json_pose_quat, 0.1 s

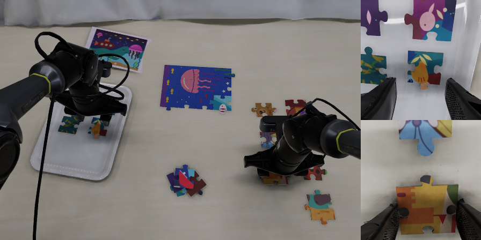R 264 -217 14, 1 -1 -100, 1 -100 1, 54. L 378 207 57, 3 8 -100, -16 -98 -9, 52. Camera 4 -1 754, 47 0 -88, 1 -100 0
{"right": {"position": [0.264, -0.217, 0.014], "rotation": [0.007, 1.000, 0.006, 0.005], "gripper": 0.054}, "left": {"position": [0.378, 0.207, 0.057], "rotation": [0.043, -0.996, 0.079, -0.009], "gripper": 0.052}}

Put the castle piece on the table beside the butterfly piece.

{"right": {"gripper": 0.069}, "left": {"position": [0.367, 0.185, 0.057], "rotation": [0.038, -0.997, 0.074, -0.010]}}
